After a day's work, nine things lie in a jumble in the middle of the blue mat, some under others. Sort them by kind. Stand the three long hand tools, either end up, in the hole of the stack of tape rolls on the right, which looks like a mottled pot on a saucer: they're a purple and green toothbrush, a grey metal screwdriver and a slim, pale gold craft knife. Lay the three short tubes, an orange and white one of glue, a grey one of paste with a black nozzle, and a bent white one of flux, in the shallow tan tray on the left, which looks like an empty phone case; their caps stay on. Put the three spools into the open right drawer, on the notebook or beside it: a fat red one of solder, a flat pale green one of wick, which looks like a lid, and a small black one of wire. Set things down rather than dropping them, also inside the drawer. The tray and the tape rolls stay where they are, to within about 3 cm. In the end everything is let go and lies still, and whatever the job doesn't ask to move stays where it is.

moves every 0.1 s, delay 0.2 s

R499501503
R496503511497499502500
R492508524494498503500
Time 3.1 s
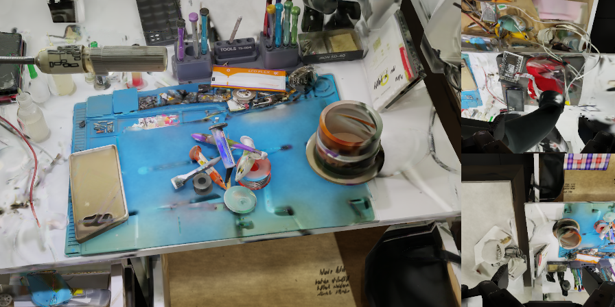C554 R577613356493588548401498490088 L357611327495588548401500488087

R485514537491496504500
R475523549489495504500
R462532559487495503500
R447544567485495502500
R430555568485494500500
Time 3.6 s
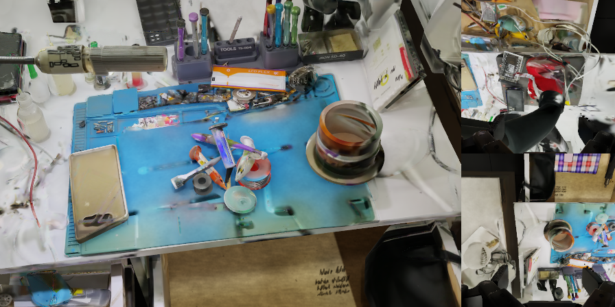C554 R569620370487592536401491486088 L357611327495588548401500488087

R414567565485493498500
R401576556486493495500
R393583544487494493500
R392585529489494492500
R397581515492495492500
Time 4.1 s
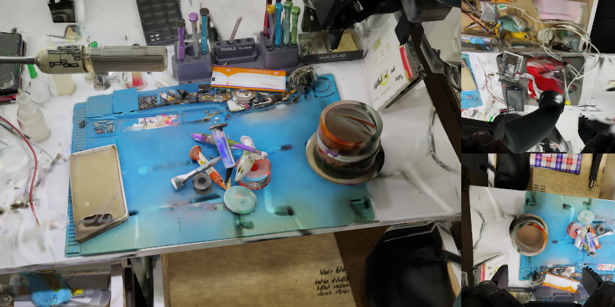C554 R532648398488599512403491479088 L357611327495588548401500488087

R411572504494495492500
R431557497496497494500
R457536497498498496500
R481515498
R495503501
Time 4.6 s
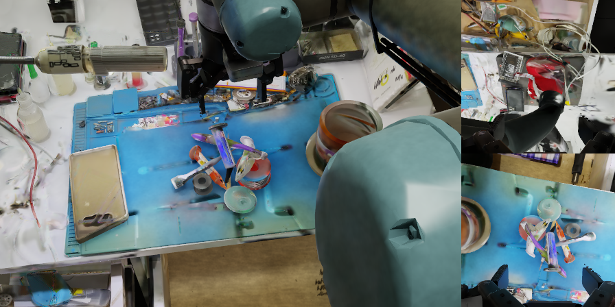C554 R492681401499600500404499472088 L357611327495588548401500488087

hold
hold
hold
R500502502500500500460
R500505502500500500460
R500509502500500500460
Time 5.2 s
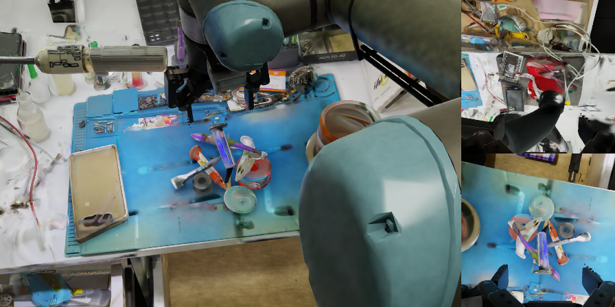C554 R489683401500600500404500472087 L357611327495588548401500488087

R500511502500500500460
R500514502499500500474
R500514502499500500484
R500515501500500500493
R500515501
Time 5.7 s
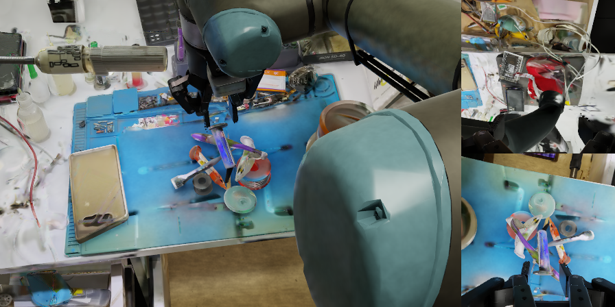C554 R489687402500600500404500472035 L357611327495588548401500488087

R501517500
R500518500
R500512499
R500512499
R501513499
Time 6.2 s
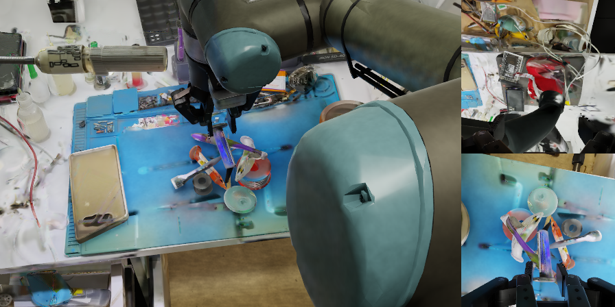C554 R488694402500600500404500472031 L357611327495588548401500488087

R501513500
R500510500
R500508500
R500507499
R501504499
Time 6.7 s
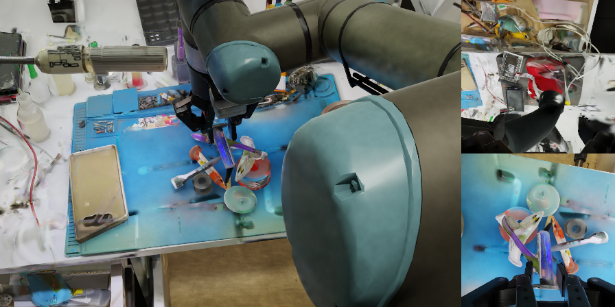C554 R488698402500600500404500472031 L357611327495588548401500488087

R500502499499500500469
R500502499499500500469
R500502499500500500469
R500501500500500500482
R501500500500500500482
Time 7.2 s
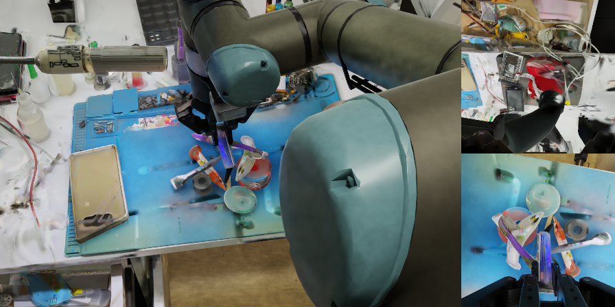C554 R488700402500600500404500472018 L357611327495588548401500488087

R500499500500500500482
R500489498
R499478496
R502462483
R504455474
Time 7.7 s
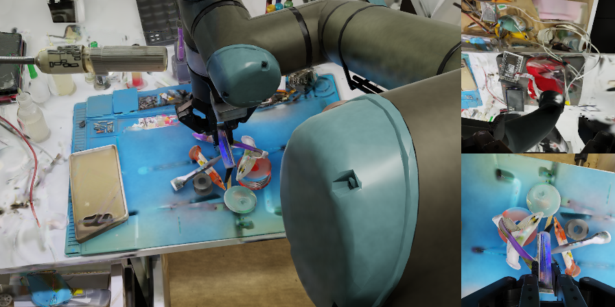C554 R489698402500600500404500472017 L357611327495588548401500488087

R508456459
R510462452
R512466447
R512466447
R512466447
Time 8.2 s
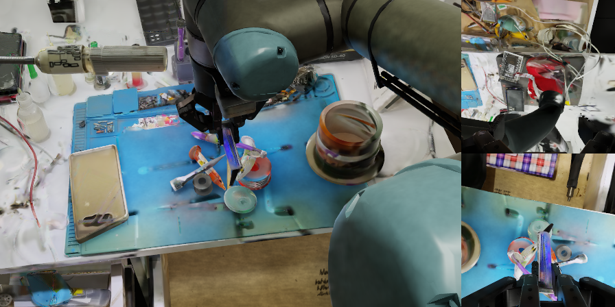C554 R492680387500600500404500472017 L357611327495588548401500488087

R512466447
R512466447
R511466447
R507478467
R503491486
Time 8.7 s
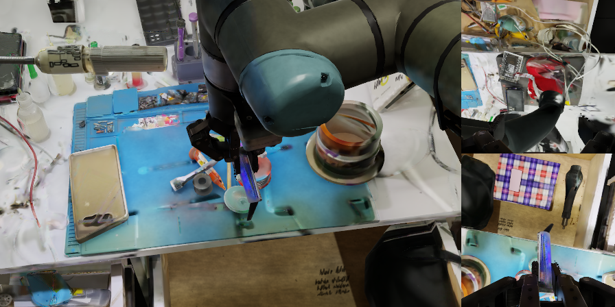C554 R498665362500600500404500472017 L357611327495588548401500488087

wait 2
R500501500
R499501501500497500490
R497502503500495500490
R496503505501492500490
R494504507502490500490
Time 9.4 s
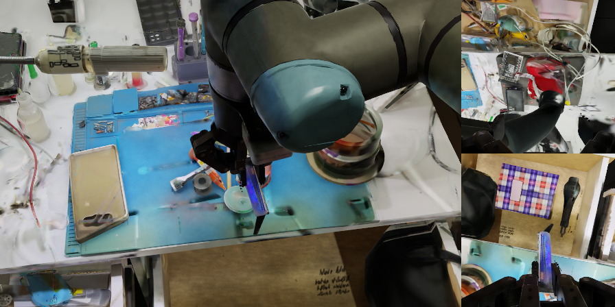C554 R500661357500600500405500470017 L357611327495588548401500488087

R493505508502486500490
R491507508502484499490
R490507510502482499490
R488507511503480499490
R488508512503478500490
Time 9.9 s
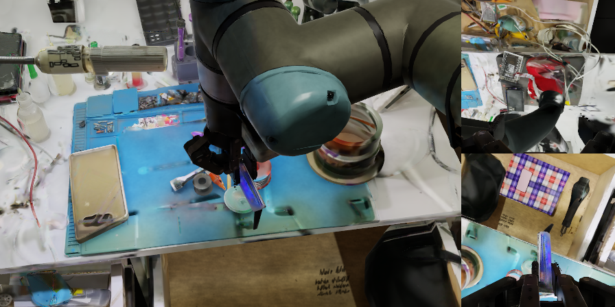C554 R497663360500600503412501452017 L357611327495588548401500488087

R486509512503476499490
R486511513503474499490
R484512513504472498490
R484512514505471498490
R482513513504471497490
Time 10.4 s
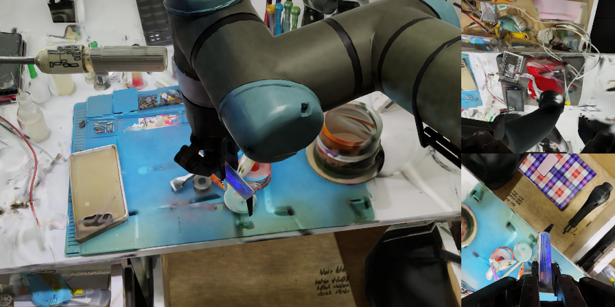C554 R491668365499600507436505423017 L357611327495588548401500488087

R482514513504470497490
R480513514504468496490
R480513514505467496490
R479514513505467496490
R480515512506467496490
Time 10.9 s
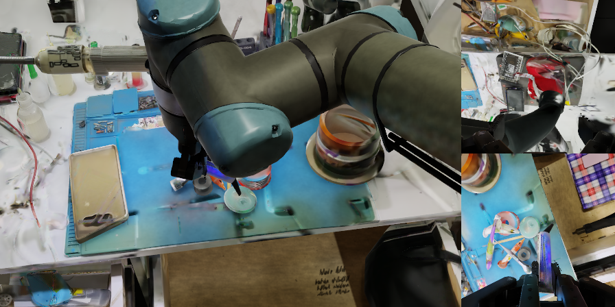C554 R482674371499599514480514403017 L357611327495588548401500488087

R479515511506467495490
R479516510506466494490
R478516510505466493490
R478515510506466493490
R478515509506467493490
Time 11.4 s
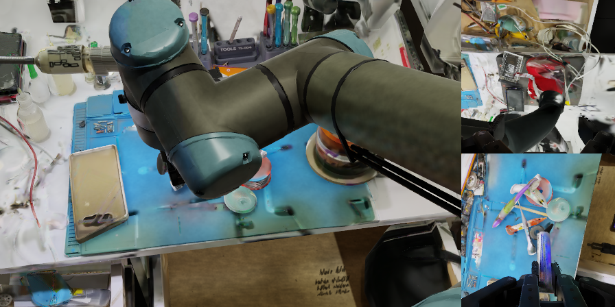C554 R473680376496598522533522408017 L357611327495588548401500488087

R479515508506468493490
R479516507506469493490
R479515507506469493490
R480514506506470492490
R481514504506471492490
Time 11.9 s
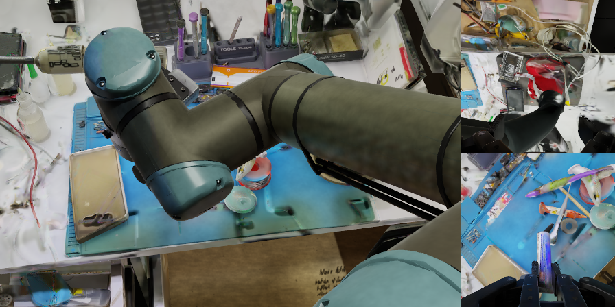C554 R463687380494596529576523440017 L357611327495588548401500488087

R481513504506472492490
R482513503506473493490
R483514503506475493490
R484512502506477493490
R485512501505479493490
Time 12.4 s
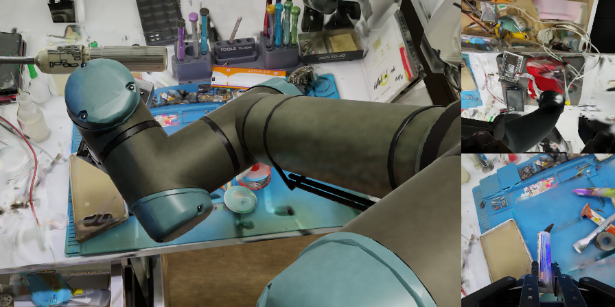C554 R454694382490593535597517482017 L357611327495588548401500488087

R486510501505480493490
R487509501505482494490
R489508501504484495490
R490507500503486495490
R492506500503489496490
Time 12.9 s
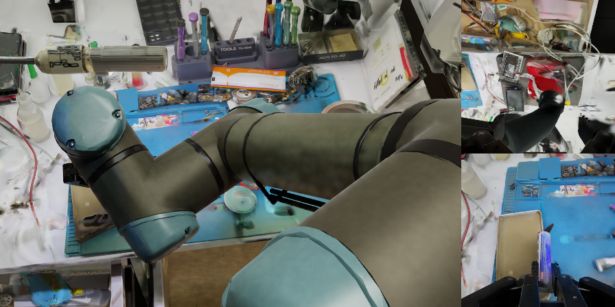C554 R448698382488591539599506515017 L357611327495588548401500488087

R493505500503491497490
R495503501502494498490
R497503500501496498490
R498501499
hold
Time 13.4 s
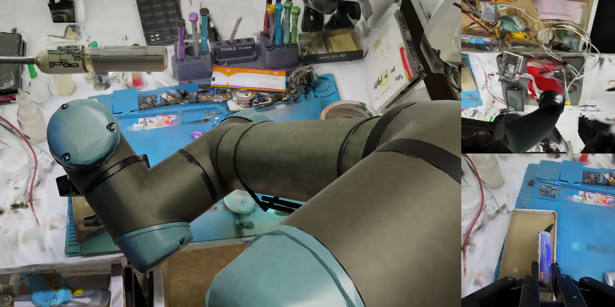C554 R445701382487590541595500530018 L357611327495588548401500488087

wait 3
R499504500
R499507500
R499510500
R499511500
R500510500
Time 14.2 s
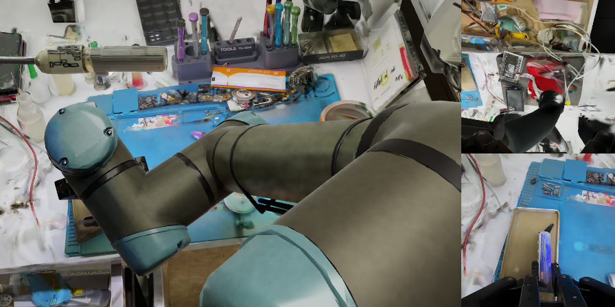C554 R444702382487590541595500531017 L357611327495588548401500488087

R500509500
R501506500
R500505500
R500503499500500500514
R500503500500500500508
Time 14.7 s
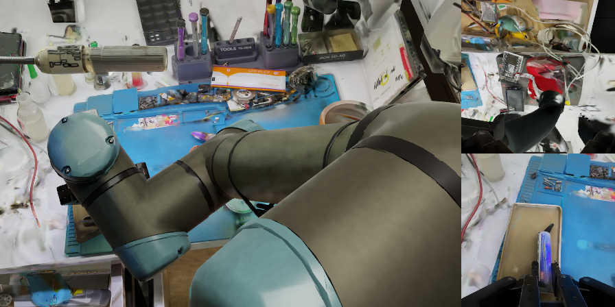C554 R444706382487590541595500531017 L357611327495588548401500488087

R500501500500500500508
R501501500
R502487497499502501500
R504474494499504501500
R506473494498511503500
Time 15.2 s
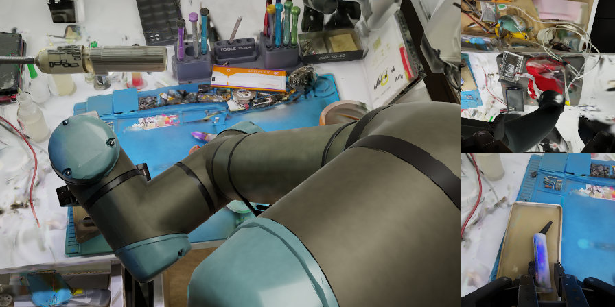C554 R444706382487590541595500531025 L357611327495588548401500488087

R507483496498517503500
R509491498497521504500
R509491499498521504500
R510492499498521504500
R510492499498521504500
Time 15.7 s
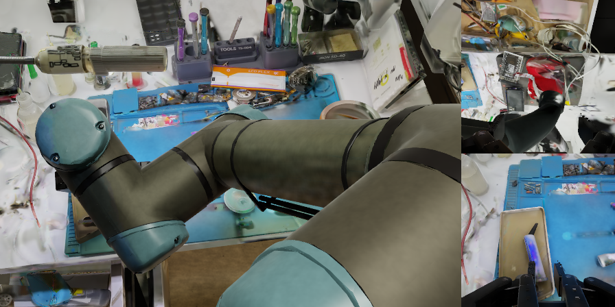C554 R447698380492591540599505509025 L357611327495588548401500488087

R509491499498521505500
R509491499498521505500
R510491500498521504500
R511492500497520504500
R511492500497520504500
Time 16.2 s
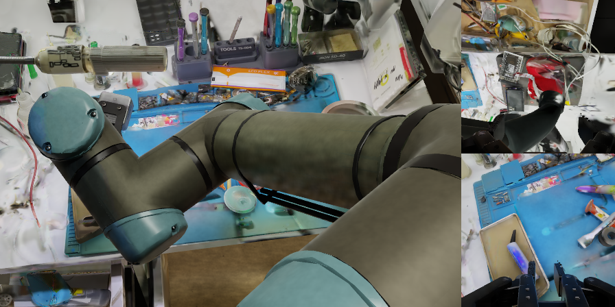C554 R452695379499592538596511476025 L357611327495588548401500488087

R510492499498521505500
R509491499498521504500
R510492499498521504500
R510492499497521504500
R510492499498521505500
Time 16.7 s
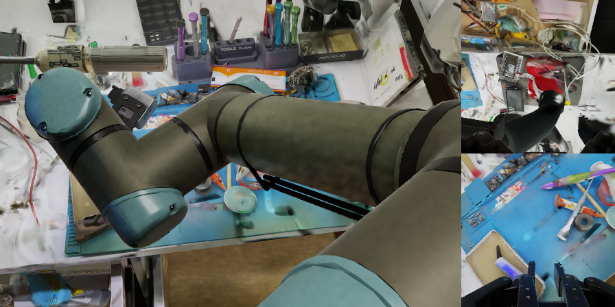C554 R457693379505594533582515445025 L357611327495588548401500488087

R510491499498521505500
R510491499498521504500
R510492499497521504500
R509492499497520504500
R510492499498520505500
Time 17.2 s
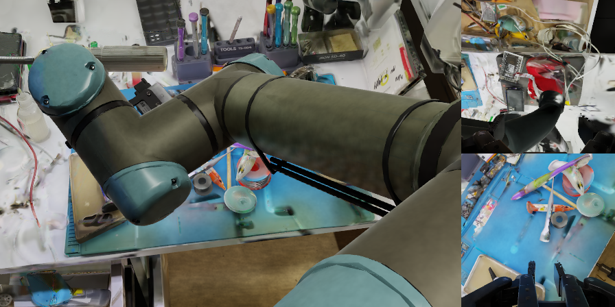C554 R462690378509596527558517421025 L357611327495588548401500488087

R510491499498521505500
R510492499498521505500
R510493498497521504500
R509492499498521504500
R510491499498521504500
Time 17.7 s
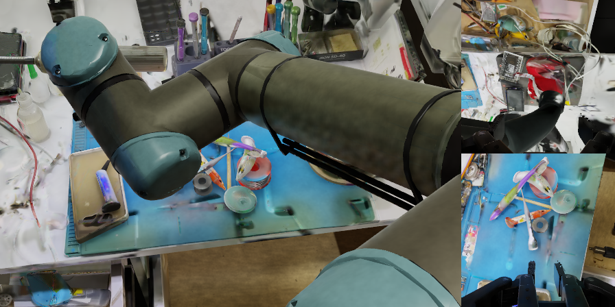C554 R466687377510598519528516405025 L357611327495588548401500488087

R509492499498521504500
R510492499497521504500
R509492499497521505500
R510491499498521505500
R506494499499513503500
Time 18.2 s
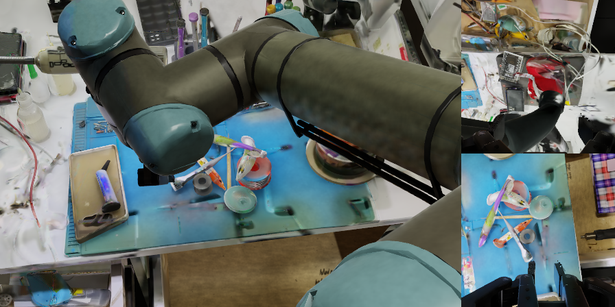C554 R471684376510599512494512401025 L357611327495588548401500488087

R503498499499505501500
hold
hold
R515505514499509502500
R550518543496529506500
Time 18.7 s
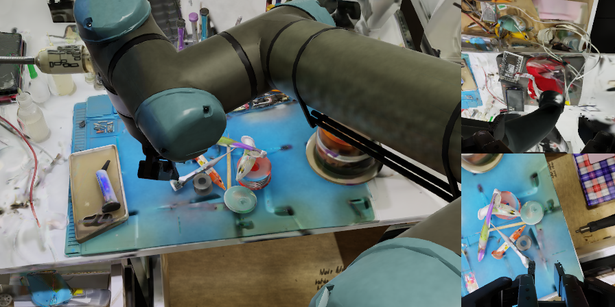C554 R473682376508599509480510403025 L357611327495588548401500488087

R583530566494547509500
R580529559495544509500
R543515530498524505500
R512504508499506501500
hold
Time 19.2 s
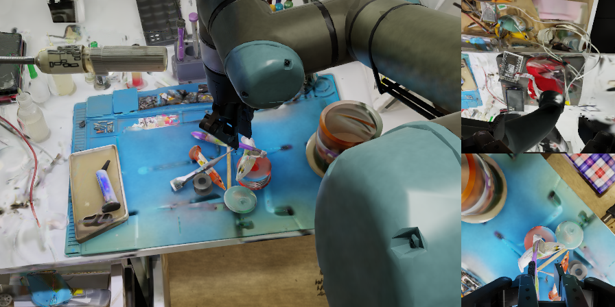C554 R497691396501600501436501423025 L357611327495588548401500488087

hold
hold
hold
R499506500
R499511500
R500515500
